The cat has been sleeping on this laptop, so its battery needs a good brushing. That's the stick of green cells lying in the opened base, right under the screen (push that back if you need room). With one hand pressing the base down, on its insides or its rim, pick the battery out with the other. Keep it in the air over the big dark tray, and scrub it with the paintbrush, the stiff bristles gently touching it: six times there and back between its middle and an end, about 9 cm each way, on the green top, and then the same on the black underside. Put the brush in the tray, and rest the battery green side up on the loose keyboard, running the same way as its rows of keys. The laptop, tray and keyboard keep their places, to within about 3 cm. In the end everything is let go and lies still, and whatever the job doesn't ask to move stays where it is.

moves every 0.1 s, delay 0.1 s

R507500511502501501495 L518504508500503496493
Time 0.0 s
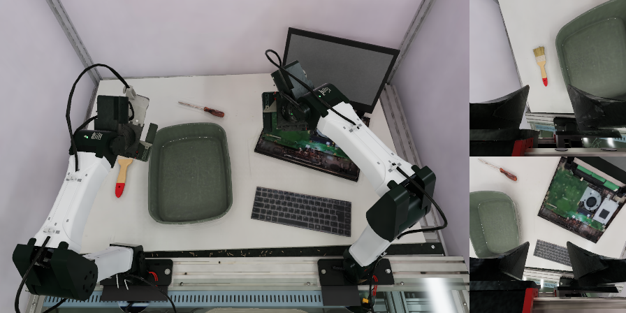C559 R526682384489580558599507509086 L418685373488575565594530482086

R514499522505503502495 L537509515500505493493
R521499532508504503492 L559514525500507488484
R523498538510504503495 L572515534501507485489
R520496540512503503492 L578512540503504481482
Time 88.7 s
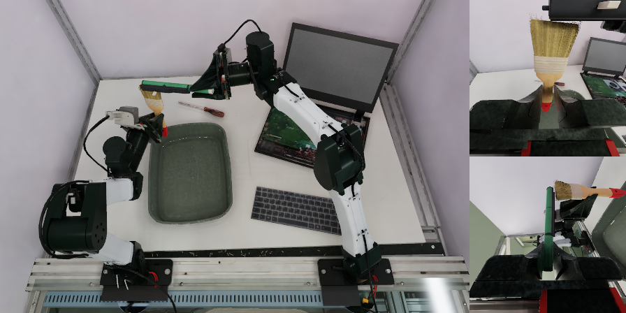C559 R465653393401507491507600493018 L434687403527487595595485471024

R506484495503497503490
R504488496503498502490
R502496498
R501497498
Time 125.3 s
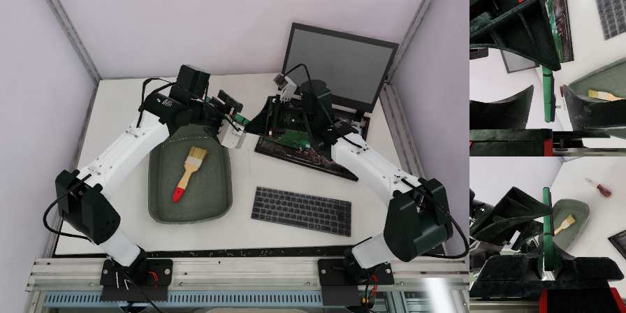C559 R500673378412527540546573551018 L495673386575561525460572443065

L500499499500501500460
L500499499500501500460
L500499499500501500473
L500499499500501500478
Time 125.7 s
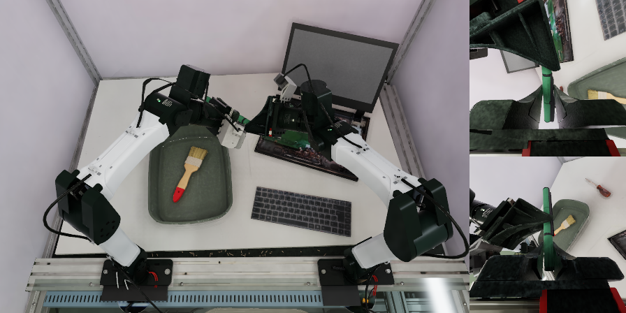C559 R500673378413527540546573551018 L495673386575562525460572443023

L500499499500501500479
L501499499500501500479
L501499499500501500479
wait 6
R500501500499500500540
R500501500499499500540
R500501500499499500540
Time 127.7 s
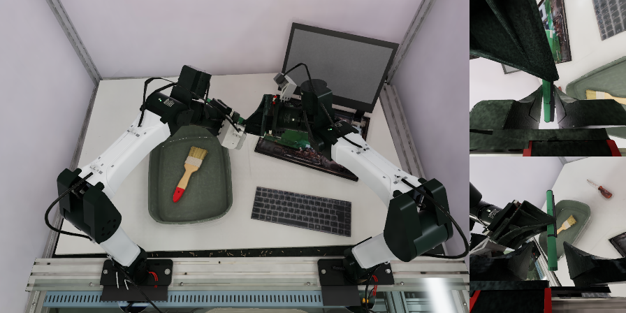C559 R499672378412526540545573552071 L495674386574563524459570442023

R513498489500502500500 L500495499
R525491478501504500500 L499497498
R537497469499506499500 L498499498
R545509462496508497500 L499501498
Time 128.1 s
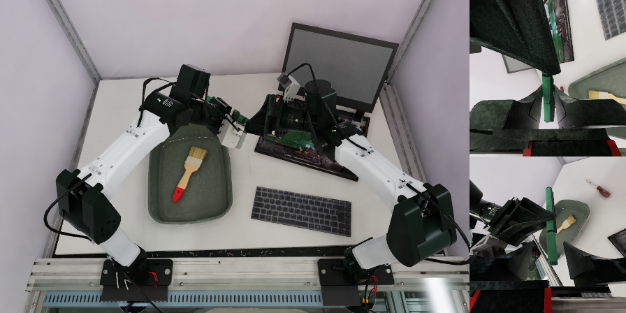C559 R503669376413525542546572552071 L495673386575561525460572443023

R551520468494512494500 L499502498
R556528475492515491500 L500504499
R564517494493521489500 L508515491490496502490
R570505509496525489500 L516525483482492503490
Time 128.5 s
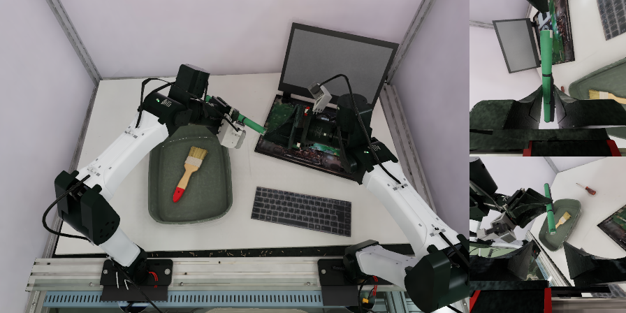C559 R521665366420526554554570546071 L495672386576561525460573444023

R574493519498528488500 L530537472475490505490
R574481524500528488500 L537548468471488508490
R573469523503527488500 L540556468470487511490
R572465522504526489500 L540557470470485513490
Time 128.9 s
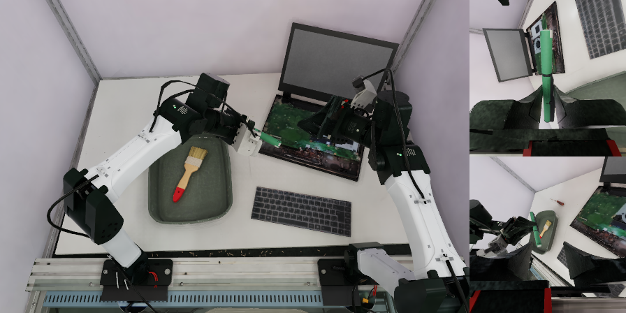C559 R544657373443530576572564529071 L508680374574566513459559430023

R562470520503523491500 L538553471473483515490
R552477520501519493500 L538549471475482516490
R532494515498512495500 L537549470477481517490
R518505510496507497500 L535551470478480518490
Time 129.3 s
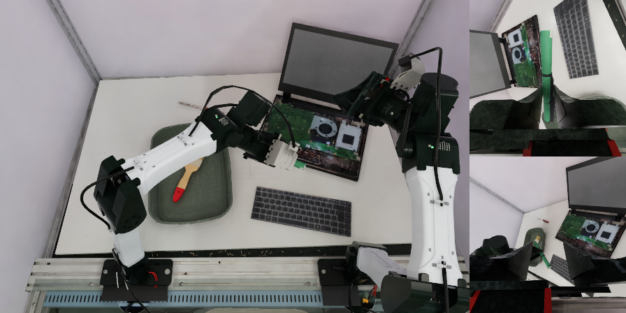C559 R561643378462527588581557517071 L524693362566575502460537416023

R508512506496503498500 L533553471480479519490
R505512505496502499500 L532554472482478519490
R504510505497502499500 L531556476485478519490
R504509506497502499500 L530558478487478518490
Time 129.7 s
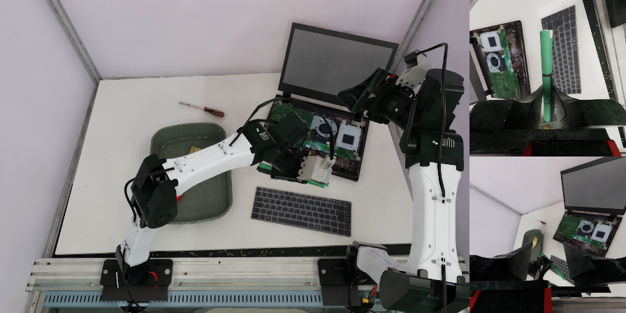C559 R562644378463529588581556515071 L538706351556583496466518408023

R504508505 L527560484490481515490
R503506503 L524560489492484513490
R501503501 L507556494495487513490
L495549499497489512490
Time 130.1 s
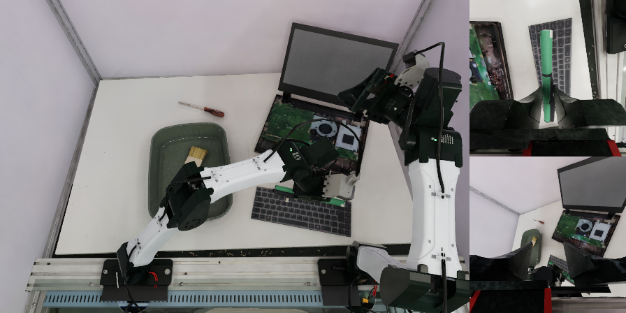C559 R563646379465531588582556513071 L549721344548587493474507404023

L488534503498491510490
L488523505499493508490
L490519504500494507490
L490519504500495507490
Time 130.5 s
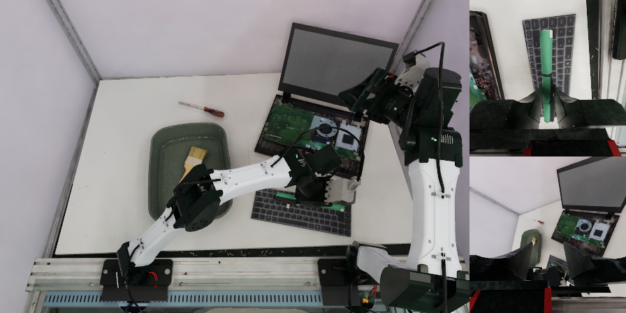C559 R563646379465532588582556513071 L549725344546588493476505403023

L490519505500495507490
L489519504500495507490
L489519503500495507490
L490517502499496506490
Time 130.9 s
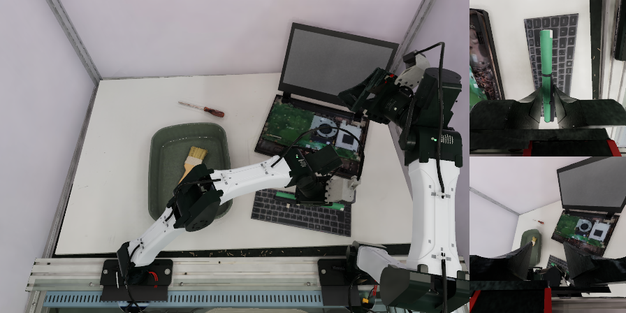C559 R563646379465532588582556513071 L548727344545589495479505402023

L493511501499498504490
L496504501
L497499501
L498497500
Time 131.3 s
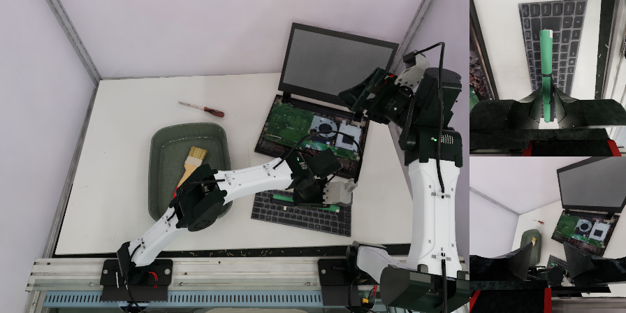C559 R563646379465532588582556513071 L547730345542591496480504402023

L498497500
L498497500
L498497501
L499497501
L500497501
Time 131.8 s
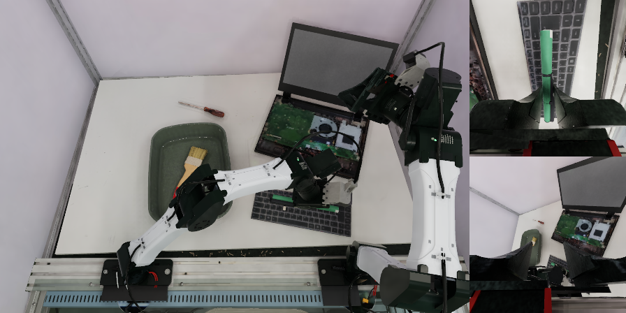C559 R563646379465531588582556513071 L546731345541591495481504402023

L500496500
L501496500
L501496499
L501496499
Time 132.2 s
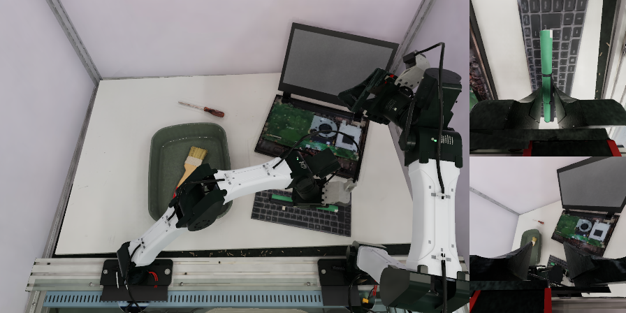C559 R563646379465532588582556512071 L546731345541591495481504402023

L501496499
L501496499
L501503500499500499490
L501509501498499498490
L501513501498499497490
L504513502498499497490
L507508503499499495490
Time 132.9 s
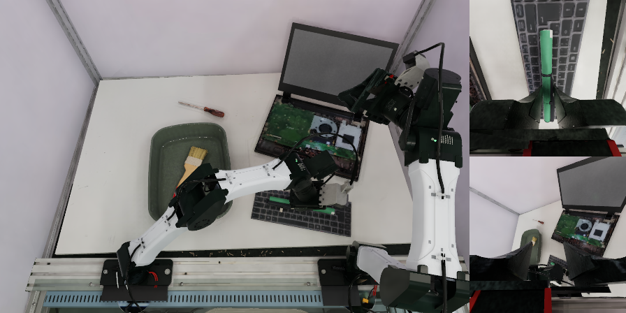C559 R563646379465532588582556512071 L543736344538592493481500402023

L511503503500499494490
L510503502500499495490
L508501501500499496490
L507501501500499497490
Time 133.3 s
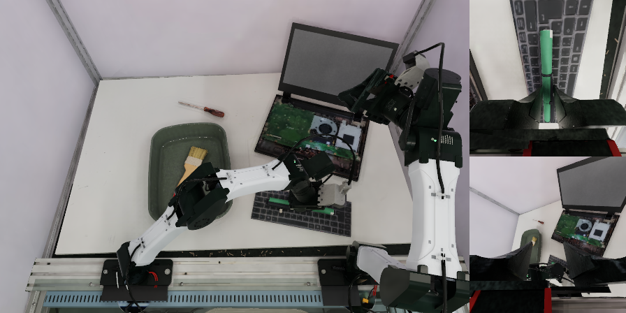C559 R563646379465532588582556512071 L544736345541591493481501402023

L506501500
L505501500
L505501501
L505501500
L505501500
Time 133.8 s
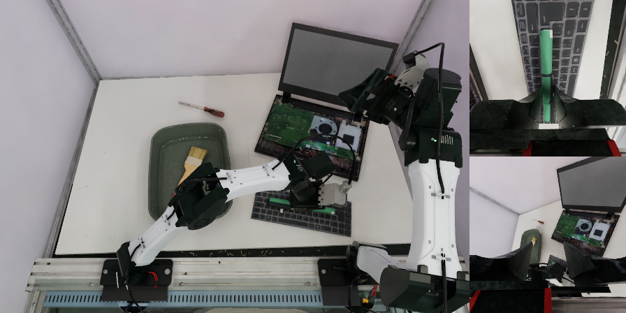C559 R563646379465532588582556512071 L545736345542591493482501402023

L504501500
L503501500
L503501500
L502502500
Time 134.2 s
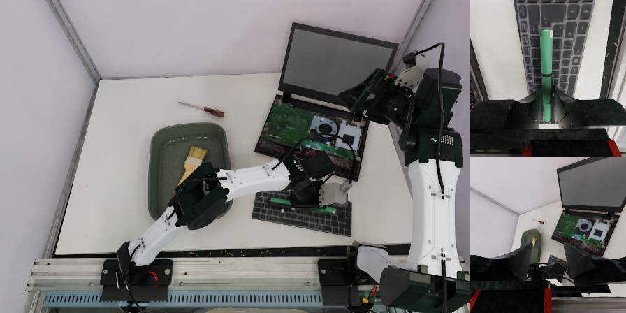C559 R563646379465532588582556513071 L545736345543590494483501402023

hold
L500502499
L500502499
L500502499
L500502499
hold
L500502499
hold
L500502499500501500514
L500501499500501500507
L500502499500501500506
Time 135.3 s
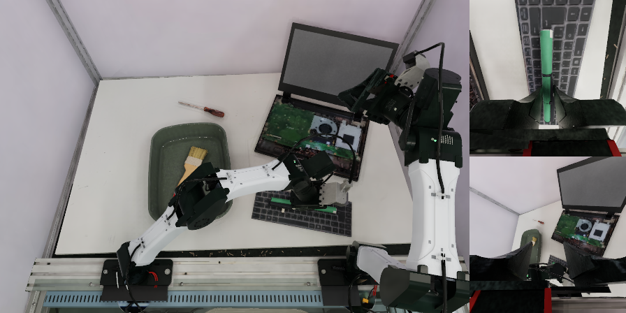C559 R563646379465531588582556513071 L546736345544589494482502402032

L497503499
L495503499500500503500
L494503499500500503500
L494503499500500503500
L494503499500500503519
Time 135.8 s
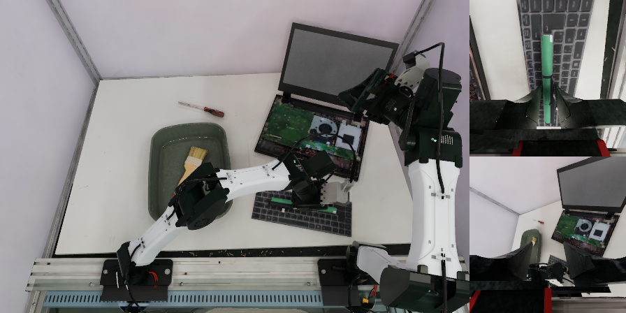C559 R563646379465531588582556513071 L547736345545589493482502402030

L495503499500500503519
L495503500500500503515
L497502500
L498502501
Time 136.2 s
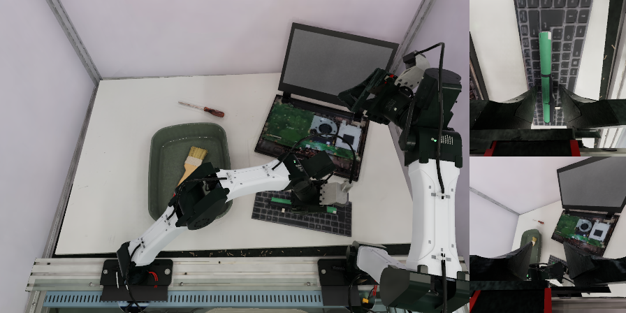C559 R563646379465531588582556513071 L546736345543590493482500402048

hold
L501501502
L495482499
L490463496500500501500
L487450495500500502500
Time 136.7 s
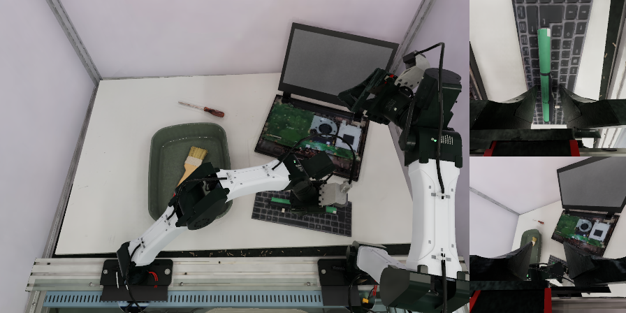C559 R563646379465531588582556513071 L545736345542591492482500402048

L488436495500500501500
L486421494501500498515
L481411491501500497515
L477408490502500496526
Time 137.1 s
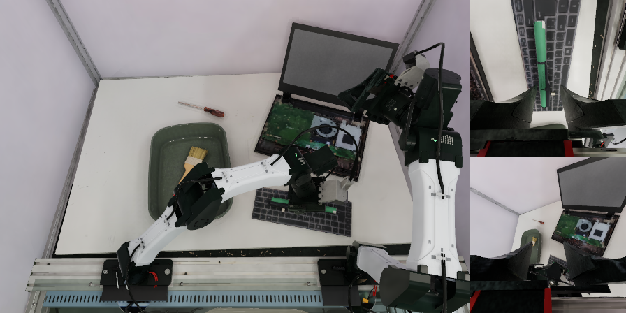C559 R563646379465531588582556513071 L540724343536593491482497402062

L477409490502500495516
L482422493502500494520
L486436495502500493509
L491456497502500495507
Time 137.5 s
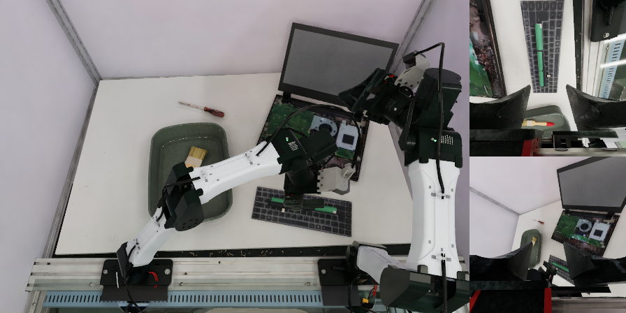C559 R563646379465531588582556513071 L536704341539592492482500402085

L493470498501500496500
L496475499501500495500
L498478500502499495500
L499478500502499495500
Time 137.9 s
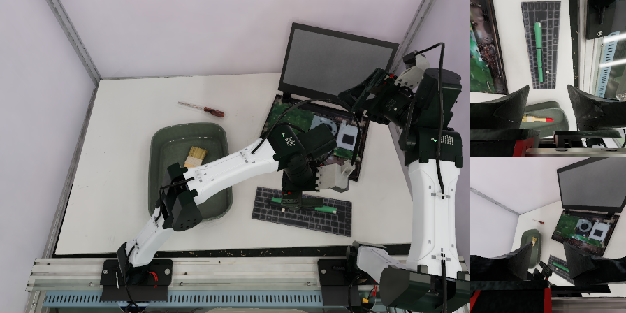C559 R563646379465531588582556513071 L535702341538592492482499402085

L499478501502499495500
L499479500501499495500
L500482501501499495500
L501488501501499496500
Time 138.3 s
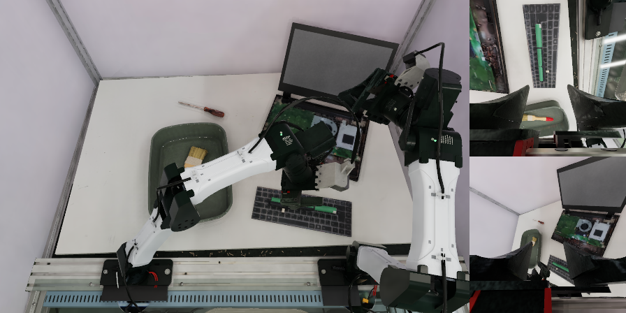C559 R563646379465531588582556513071 L535698340541591493482501402085

L501496501
L502503502
L502506502
L502507502
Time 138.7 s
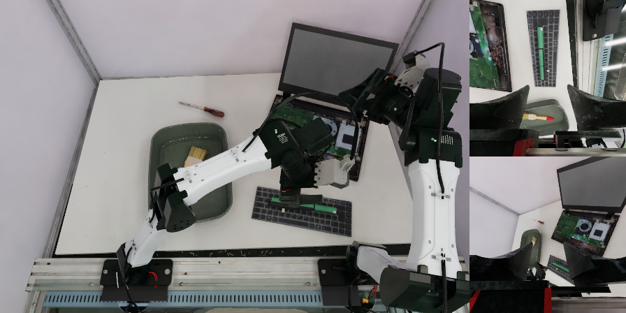C559 R563646379465531588582556513071 L534695340543590494482502402085

L502506501
L502507500
L501506500
L500506499
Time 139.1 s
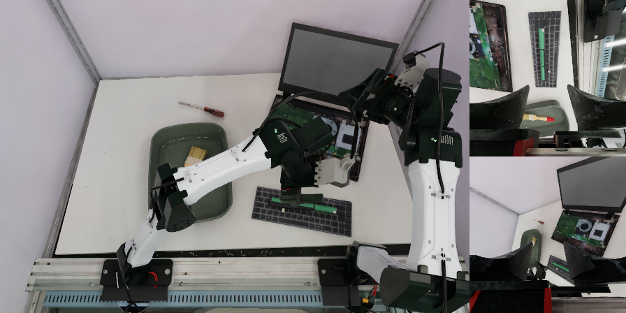C559 R563646379465531588582556513071 L535695341544590495482503402085

L500505499
L500505499
L500504499
L500504500
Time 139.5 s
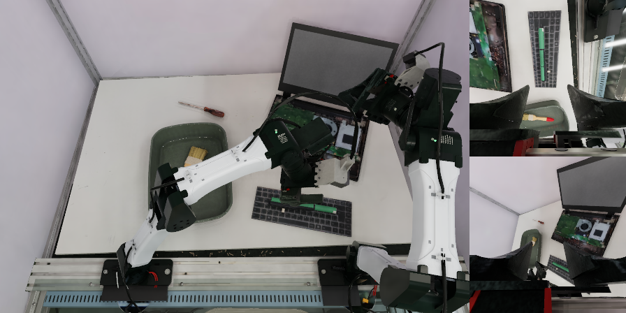C559 R563646379465531588582556513071 L535695341544590494482502402085

L500504500
L500503499
L500503499
L500503500
L501503500
L501502500
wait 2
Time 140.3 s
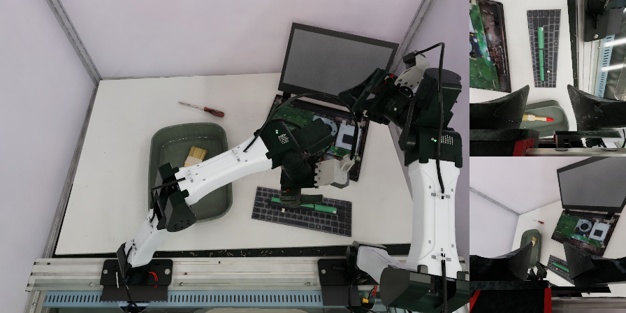C559 R563646379465531588582556513071 L535697341543590494482502402085

hold
L500498500
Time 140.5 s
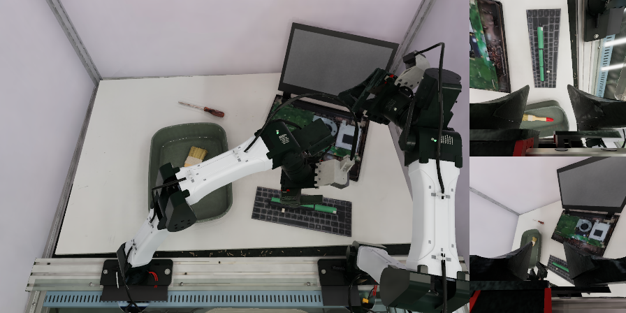C559 R563646379465531588582556513071 L535697341543590494482502402085

done
